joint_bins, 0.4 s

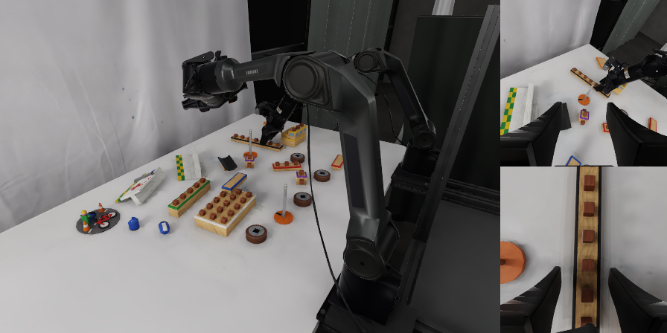R joints 9 128 -87 -3 27 6, 518 -228 36, 47 4 -88, 9 -100 0, 50. L joints -1 110 -90 -71 57 71, 470 98 275, 42 -80 -42, -76 -57 32, 48. Camera -47 715 497, 50 -73 -47, -83 -56 0

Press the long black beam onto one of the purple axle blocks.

128 135 127 124 121 132 126 128 128 128 128 128 128 126
